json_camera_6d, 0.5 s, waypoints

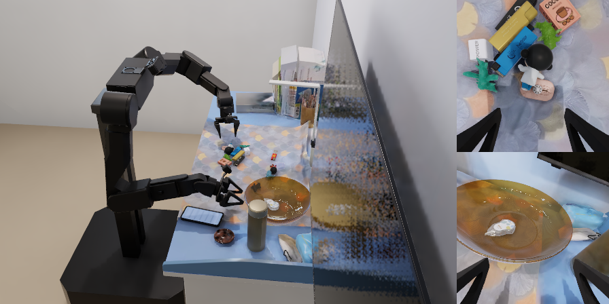R 46 174 1722, 94 33 12, 0 32 -95, 99. L -3 -83 2161, 8 98 19, -98 11 -15, 72. Camera 1217, 0 -83 -56
{"right": {"position": [0.046, 0.174, 1.722], "rotation": [0.346, -0.888, -0.303, 0.005, 0.325, -0.946], "gripper": 0.099}, "left": {"position": [-0.003, -0.083, 2.161], "rotation": [0.162, 0.170, -0.972, -0.983, 0.108, -0.145], "gripper": 0.072}}

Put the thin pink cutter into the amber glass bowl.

{"right": {"position": [0.046, 0.174, 1.722], "rotation": [0.347, -0.888, -0.303, 0.005, 0.325, -0.946], "gripper": 0.099}, "left": {"position": [-0.009, -0.067, 2.167], "rotation": [0.164, 0.174, -0.971, -0.984, 0.093, -0.150], "gripper": 0.072}}
